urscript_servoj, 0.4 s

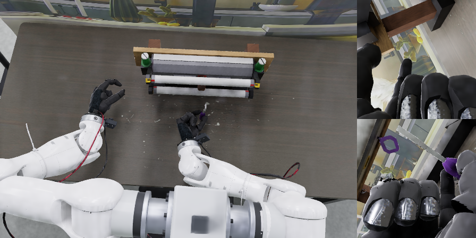R joints -72 -74 12 -85 -159 -15 54, 415 -25 60, 63 -69 -37, -73 -68 2, 13, tips 12 -144 199, 9 -161 190, 2 -128 109, 15 -127 98, 24 -125 89. L joints 55 -13 -4 -108 -42 -18 48, 444 276 182, 53 -84 9, 79 45 -42, 34, tips -18 137 193, -9 175 188, -18 123 105, -6 123 92, 0 126 80. Camera -41 48 1253, 34 1 -94, 7 -100 1
servoj([-1.2579, -1.2873, 0.2032, -1.4893, -2.7770, -0.2684, 0.9407]) # right
rq_move(219) # right
set_thumb([0.012, -0.144, 0.199]) # right
set_index([0.009, -0.161, 0.190]) # right
set_middle([0.002, -0.128, 0.109]) # right
set_ring([0.015, -0.127, 0.098]) # right
set_little([0.024, -0.125, 0.089]) # right
servoj([0.9684, -0.2205, -0.0626, -1.8883, -0.7317, -0.3090, 0.8363]) # left
rq_move(159) # left
set_thumb([-0.018, 0.137, 0.193]) # left
set_index([-0.009, 0.175, 0.188]) # left
set_middle([-0.018, 0.123, 0.105]) # left
set_ring([-0.006, 0.123, 0.092]) # left
set_little([0.000, 0.126, 0.080]) # left

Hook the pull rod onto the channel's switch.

servoj([-1.1653, -1.3498, 0.1975, -1.3809, -2.7731, -0.3024, 0.8574]) # right
rq_move(255) # right
rq_move(152) # left
set_thumb([-0.017, 0.137, 0.193]) # left
set_index([-0.009, 0.174, 0.188]) # left
set_ring([-0.006, 0.123, 0.093]) # left
